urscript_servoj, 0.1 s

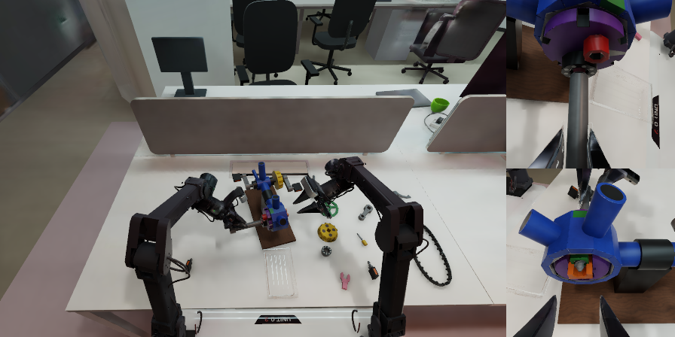R joints 12 117 103 -80 -58 -98, 353 -90 170, -21 83 -52, 97 26 1, 35. L joints -11 103 78 -59 51 51, 307 97 131, -13 -76 -63, -86 -24 46, 17. Camera -120 72 890, 67 0 -74, -1 -100 0
servoj([0.2060, 2.0445, 1.7970, -1.3945, -1.0090, -1.7111]) # right
rq_move(152) # right
servoj([-0.1926, 1.7962, 1.3551, -1.0267, 0.8874, 0.8836]) # left
rq_move(205) # left

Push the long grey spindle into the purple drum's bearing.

rq_move(151) # right
servoj([-0.2083, 1.7999, 1.3616, -1.0063, 0.8892, 0.8625]) # left
rq_move(255) # left
